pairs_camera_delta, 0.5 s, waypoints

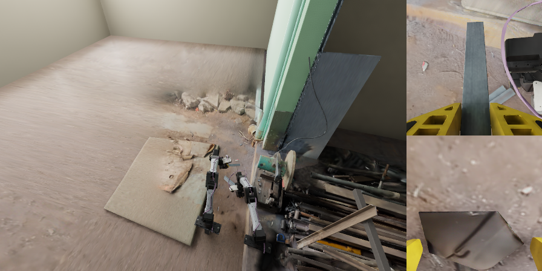R 359 568 1915, 0 72 69, -13 -68 72, 94. L 231 279 1807, 75 31 58, 14 79 -60, 24. Camera 1739, 0 -73 -68

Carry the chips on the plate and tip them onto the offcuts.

R: position x=+4 y=+11 z=+4 rotation rx=-1.3 ry=-0.1 rz=-0.5 grip=+1 | L: position x=+0 y=+0 z=+0 grip=-19
